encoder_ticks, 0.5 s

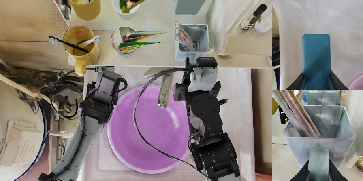R joints 18 96 103 -28 14 6, 491 -131 391, 94 6 -33, 6 -100 -2, 17. L joints -20 120 93 -36 -17 -12, 488 128 75, 50 14 -86, -3 -98 -17, 25. Camera 290 -2 1139, 17 1 -99, 1 -100 -1
2255,3137,3220,1735,2206,2115,17,1823,3415,3101,1636,1852,1916,25

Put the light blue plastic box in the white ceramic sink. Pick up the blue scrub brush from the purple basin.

2260,3119,3201,1738,2211,2118,0,1825,3401,3080,1644,1856,1918,0
